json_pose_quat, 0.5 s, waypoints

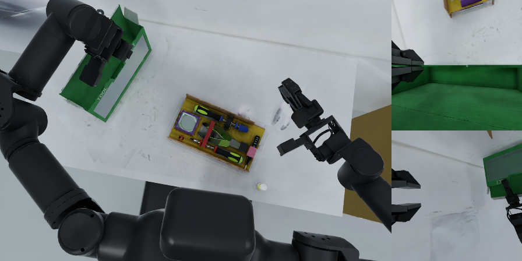R 444 -180 284, 74 67 -10, 15 -1 99, 27. L 487 311 215, 19 -8 -98, 35 94 0, 3. Camera 153 29 1191, 13 3 -99, 17 -98 0
{"right": {"position": [0.444, -0.180, 0.284], "rotation": [0.240, 0.337, 0.662, 0.625], "gripper": 0.027}, "left": {"position": [0.487, 0.311, 0.215], "rotation": [0.103, 0.176, 0.979, -0.021], "gripper": 0.003}}

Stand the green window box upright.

{"right": {"rotation": [0.239, 0.338, 0.662, 0.625], "gripper": 0.026}, "left": {"position": [0.498, 0.193, 0.218], "rotation": [0.095, 0.425, 0.899, -0.048], "gripper": 0.000}}
